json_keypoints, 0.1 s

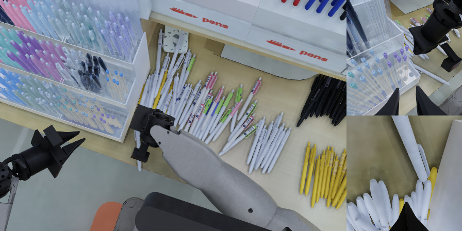R 384 201 36, 27 24 -93, -1 97 24, 0. L 255 328 181, 71 -49 -50, -57 -82 -1, 20. Camera 154 53 1193, 22 7 -97, 32 -95 0
{"right": {"points": [351.5, 172.4, 147.5, 384.1, 191.3, 33.1, 383.9, 210.7, 38.0]}, "left": {"points": [169.8, 386.9, 241.6, 244.1, 311.9, 181.2, 266.8, 344.7, 181.6]}}

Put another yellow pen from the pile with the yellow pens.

{"right": {"points": [351.6, 170.3, 131.2, 384.0, 188.1, 16.6, 383.8, 207.9, 21.4]}, "left": {"points": [170.5, 388.3, 243.2, 245.0, 313.0, 183.3, 268.1, 346.5, 183.6]}}
